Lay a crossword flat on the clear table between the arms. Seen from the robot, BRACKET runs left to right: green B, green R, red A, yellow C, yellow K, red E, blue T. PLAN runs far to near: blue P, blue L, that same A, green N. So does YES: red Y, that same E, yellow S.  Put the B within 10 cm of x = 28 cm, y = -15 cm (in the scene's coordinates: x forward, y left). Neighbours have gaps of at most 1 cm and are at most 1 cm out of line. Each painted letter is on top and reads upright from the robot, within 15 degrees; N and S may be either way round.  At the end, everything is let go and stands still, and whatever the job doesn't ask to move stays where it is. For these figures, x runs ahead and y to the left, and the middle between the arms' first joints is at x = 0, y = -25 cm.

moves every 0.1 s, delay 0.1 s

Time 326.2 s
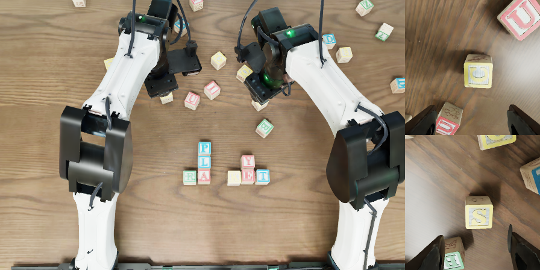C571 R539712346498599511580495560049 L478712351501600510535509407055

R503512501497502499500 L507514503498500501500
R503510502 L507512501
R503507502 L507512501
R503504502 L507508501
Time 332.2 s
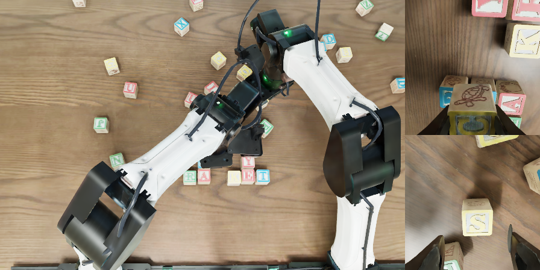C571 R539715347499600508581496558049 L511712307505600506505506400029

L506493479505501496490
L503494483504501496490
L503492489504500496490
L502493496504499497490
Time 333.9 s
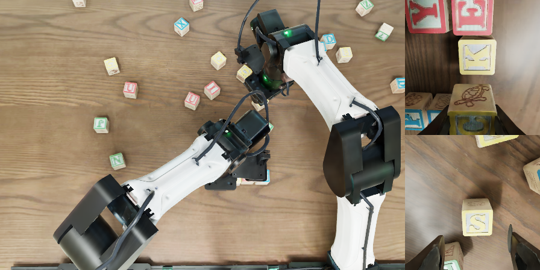C571 R539715347499600508581496558049 L514717298505600506500506400029

L500497501
L499497501
L499497501
L500497501
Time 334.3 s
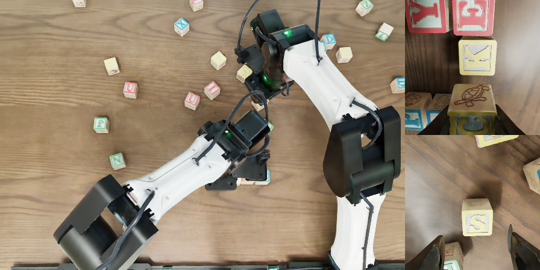C571 R539715347499600508581496558049 L514717297505600506501506400029

L500496502
L500496502
L501496501
L500497501
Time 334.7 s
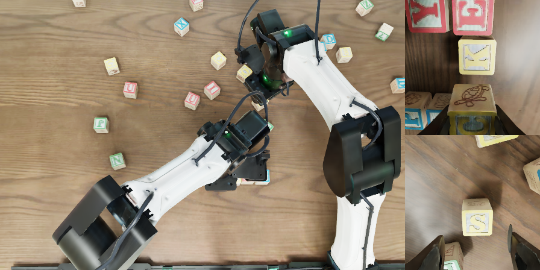C571 R539715347499600508581496558049 L514717297506600506501506400029

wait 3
R502510499498500499500 L499505498498500502490
R504520498496501497500 L498510495496500503490
R504520498496501497500 L498510495496500503490
R503523498496500497500 L498514496495500503490
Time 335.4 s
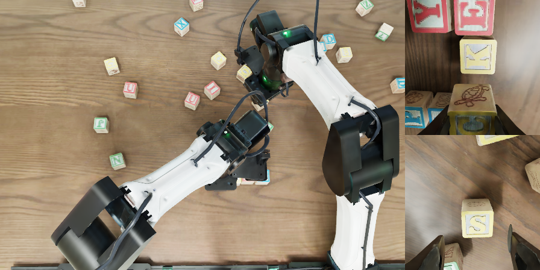C571 R540717347500600506581496558049 L514716298506600507501507400029

R502521499497500498500 L498518496495500504490
R501519500497500499500 L497519496495500505490
R501519500 L497521496494500505490
R500516501 L498521497495500505490
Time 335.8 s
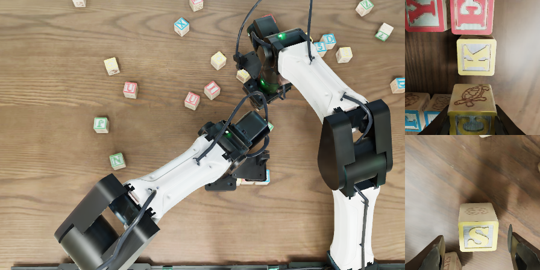C571 R540722346502600503581497558049 L514718297504600505501505400029

R500512501 L499520497495500504490
R501510500 L499519498496500504490
R501509499 L500518499496500503490
R501509498 L499518499497500503490
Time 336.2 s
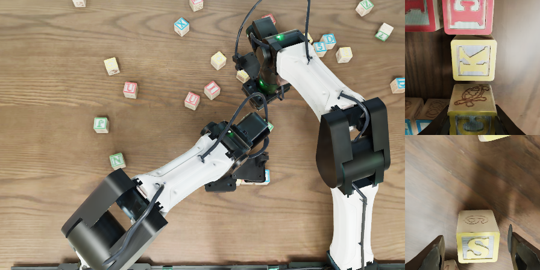C571 R540724347502600503581497558049 L513721297502600503501503400029

R501508498 L500517500497500503490
R501508498 L499517501498500504490
R501508497 L498516500498500504490
R502506497 L498513500498500503490
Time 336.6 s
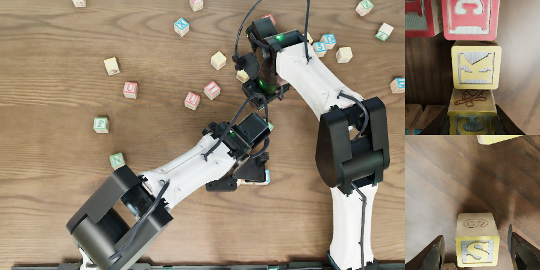C571 R540724347502600503581497558049 L514723297502600503501503400029

R502505496 L499512499498500503490
R501503497 L498512498497500503490
L498511498497500503490
L499511498497500503490
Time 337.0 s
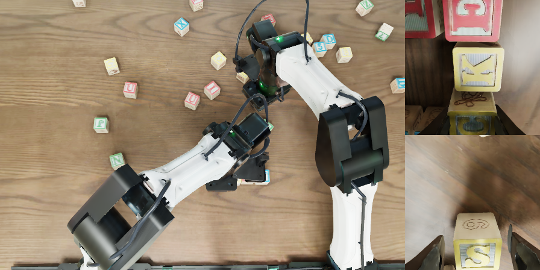C571 R540726346502600502581497558049 L514724298501600503501503400029

L499509499
L500504500
hold
L502499501
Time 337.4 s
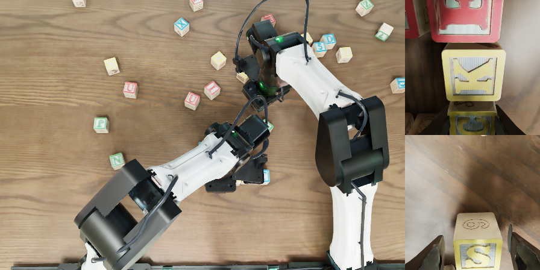C571 R541726346502600502581497558049 L513727297499600500501500400029

L502499501
L502499501
L501499501
hold
hold
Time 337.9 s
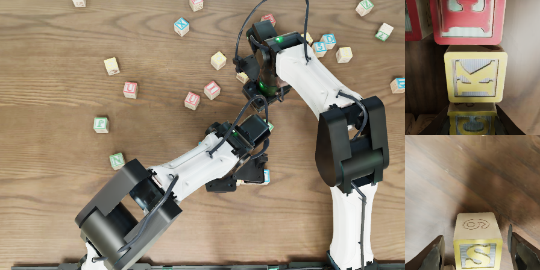C571 R541726346502600502581497558049 L513727297499600500501500400029

R499499500500500500464 L501499501500500500522
R500500500500500499464 L501499501500500500522
R500499501500500500484 L500500500500500500515
R499499501500500500485
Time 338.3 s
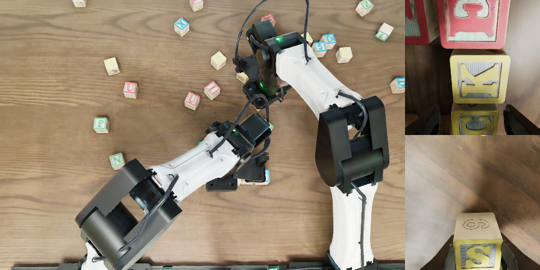C571 R541726346502600502581497558029 L514726298499600501501501400050

R499499501500500500485
R500499501500500500485
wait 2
L499491499502500498500
L499481499503500497500
L499469499505500494500
L501458500507500492500
R499487501502500500490 L501465501505476492500
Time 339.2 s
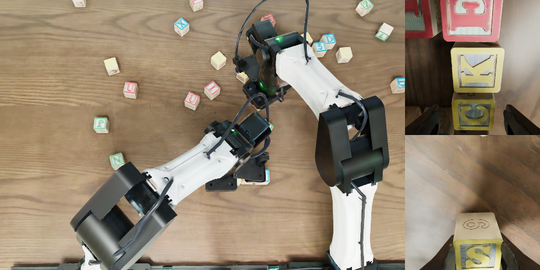C571 R540726346502600502581497558029 L514722298501600503501503400050

R499474501504500501490 L500479500501453493500
R499460503508500502490 L493485504499449494500
R499447505512500503490 L486482508499455495500
R498449506512500503490 L487483507501471496500
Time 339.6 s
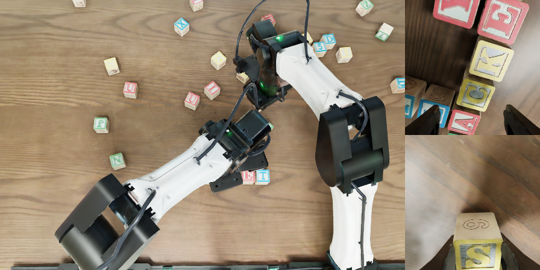C571 R541724346502600502581497558029 L514717298504600505535504406050

R495455498509504503490 L479482514502474495500
R492466489506508503490 L469483518502474496500
R494475490504508502490 L471486514502480497500
R487476478504509503490 L469488512502480497500
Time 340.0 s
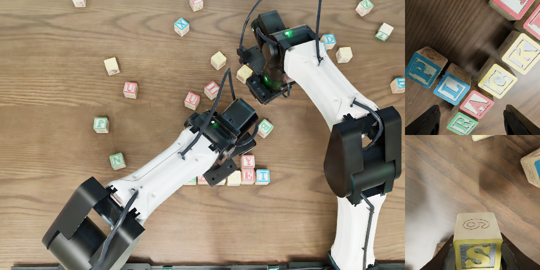C571 R540714346500600508584496554029 L508713303505600508559503420050

R481479467504510503490 L465490511501478497500
R483481471504508503490 L469491509501482497500
R483480471505510504490 L467490508502480497500
R485482467505512505490 L464490507501479497500
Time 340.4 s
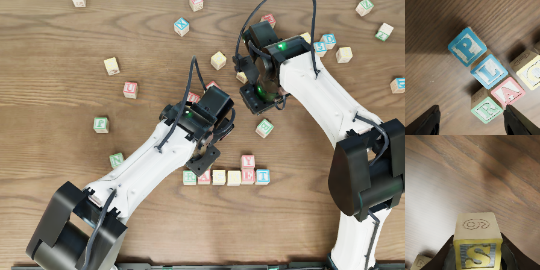C571 R536712338500600508587496548029 L499711307505599509574502433050

R489485472503510504490 L470491505501482498500
R487484469504510504490 L469492505502481497500
R488486465504511505490 L464493503502479497500
R490487469503509504490 L470493503502482497500
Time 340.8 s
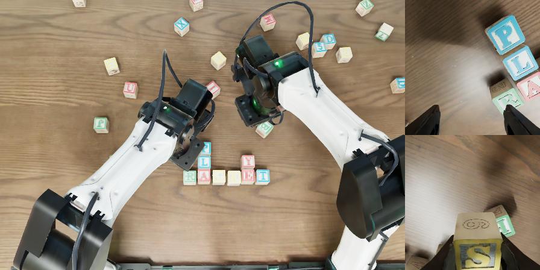C571 R533710329498599510592497540029 L490710309504599510585502448050

R491486469503510505490 L470493503502481497500
R492488464503512506490 L466494502502479497500
R494490469502510505490 L471495501502482497500
R493490468503510506490 L470495500503481497500
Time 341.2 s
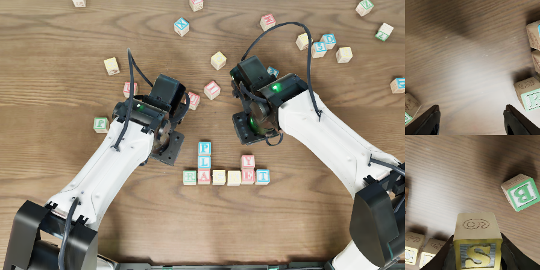C571 R530709318497599511595499532029 L479709311503599511594501466050

R494493464503512506490 L467496499503479497500
R496496454501513506490 L459496497503474497500
R497495453501514507490 L459496497504473497500
R500497455501515508490 L460497495504473497500
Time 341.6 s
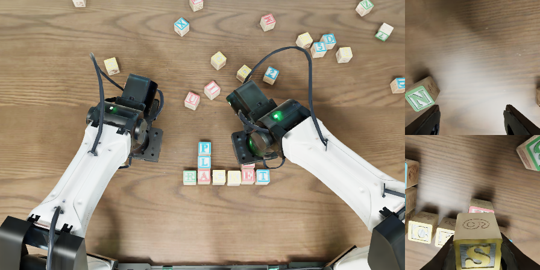C571 R529708307495599512597502523029 L469709310502599513599499488050

R501498458501514507490 L463499494504474497500
R500498469501511506490 L473499494503480497500
R500502475500511506490 L478502494503481497500
R501505478500511506490 L482504494503481497500
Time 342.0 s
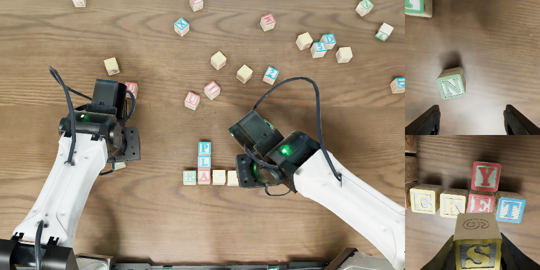C571 R530708296493599514599506512029 L458709309501599516599497513050

R502506478500510505490 L483504493502482497500
R501506485499507503490 L489506495500487498500
R500507491498504502490 L493507497499492499500
R499509493498502501490 L496509497498496499500
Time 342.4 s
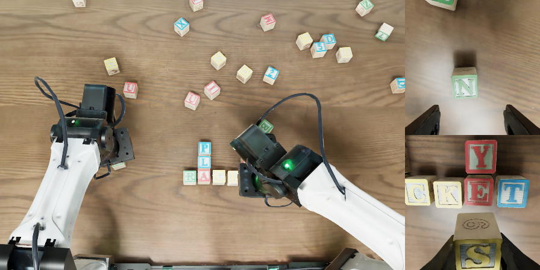C571 R531711291492599514600508503029 L454711308500599516596496527050

R500511493497501499490 L496511496497497500500
R501513492496500498490 L496513496496498500500
R500513493496500499490 L496513496496498500500
R500510493 L496512496496498500500
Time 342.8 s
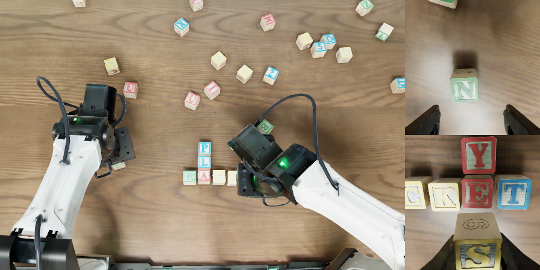C571 R531713291494599511600506502029 L454713309500599513596496528050

R499507494 L496508496498498500500
R500505493 L496505497
R500505493 L496504497
R501504493 L496504496
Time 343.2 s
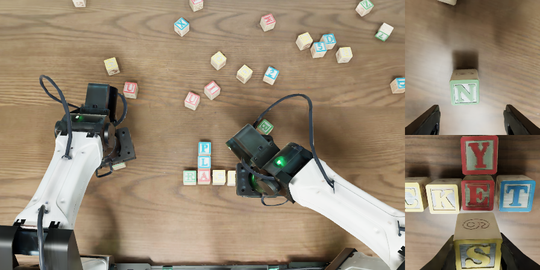C571 R530714291494599510600506502029 L454715308500599511596497528050

R501504493 L496504496
R501504493 L496504496
R500502494 L496502497
R499500497 L497501499
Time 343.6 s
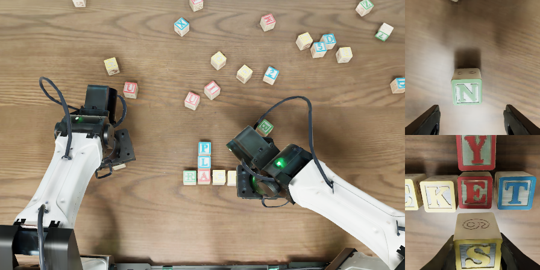C571 R531716290494599509600505501029 L454716308500599511596497529050

R498498499
R499497500
R499497500
R500498500
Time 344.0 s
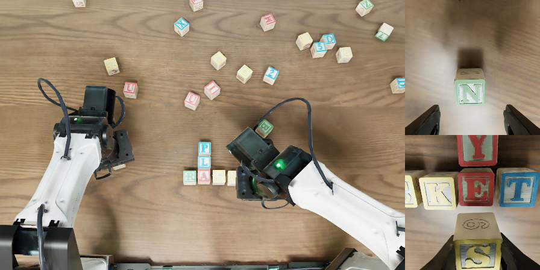C571 R531716290494599509600506501029 L453716307499599510595497530050

hold
hold
hold
R500505497497500498490 L500509500497500500500
R501510494494500497490 L499519499493500501500
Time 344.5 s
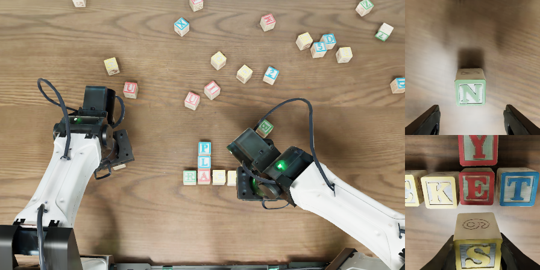C571 R531716290493599509600507501029 L453716308499599511595497530050

R501510495495500497490 L499519498493500501500
R501513496494500496490 L499521498492500501500
R501513497495500496490 L500519500494500501500
R501514497495500496490 L500519499494500501500
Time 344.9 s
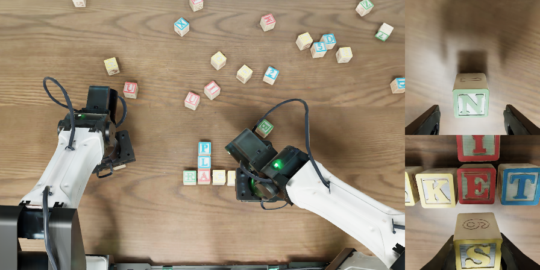C571 R531718289495600506600505501029 L453722307499600505595499530050

R500513499496500496490 L499516499495500501500
R500514499496500497490 L500514499495500500500
R500512500496500497490 L500512499496500500500
R500511500497500497490 L500509499497500500500
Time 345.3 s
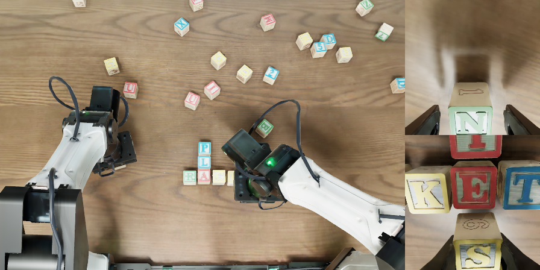C571 R531721288498600503600502501029 L453726308499600501595500530050

R500512501497500497490 L500505499
R500511502498500497490 L500505498
R500511502498500498490 L500505498
R499510504 L500505498
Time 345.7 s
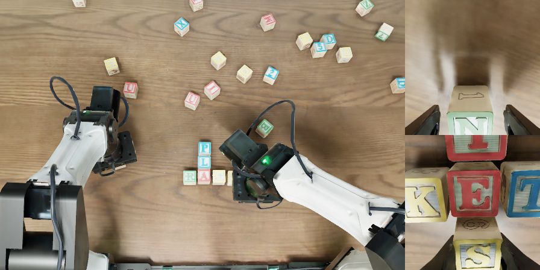C571 R531723288499600501600501501029 L453726308499600501595501530050

R500508502 L500504499
R501507501 L500502500
R501505501
R501505501
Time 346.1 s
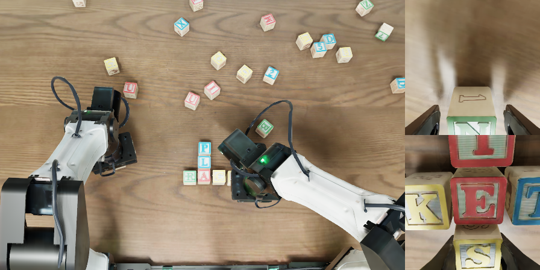C571 R530724289499600501600501501029 L453728307499600499595501530050

R501505501
R501505501
R501503502
R500501502
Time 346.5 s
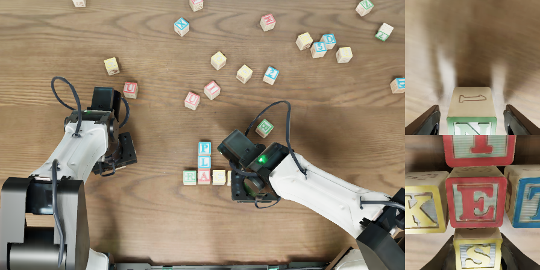C571 R531726288500600500600500501029 L453728307499600499595501530050

R499499503
R499499503
R499499503
R498498503
R498498502
R499499501
hold
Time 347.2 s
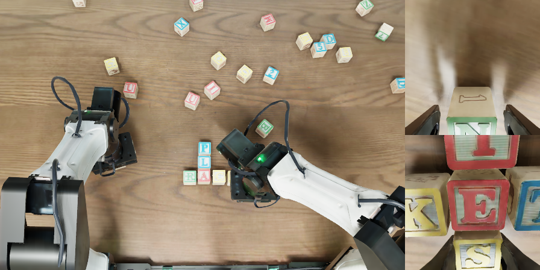C571 R530726288501600499600500501029 L453728307499600499595501530050

R500500500501500499521 L500499501500500500465
R500500500501500499521 L500499501500500500465
R500499501501500500514 L500499501500500500482
L500499501500500500486
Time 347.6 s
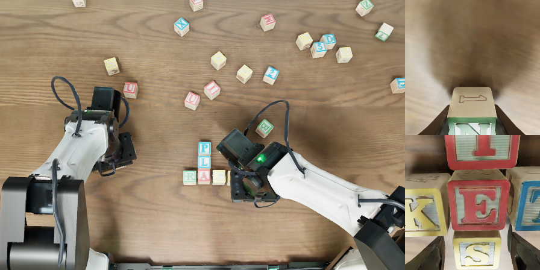C571 R530726288500600499600500502049 L453728307499600499595501530029

L500499500500500500486
L500500500500500500486
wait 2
R500490500502500502500 L500489500503500500490
R500481501504500504500 L500478500506500500490
R500470501507500506500 L500465502511500500490
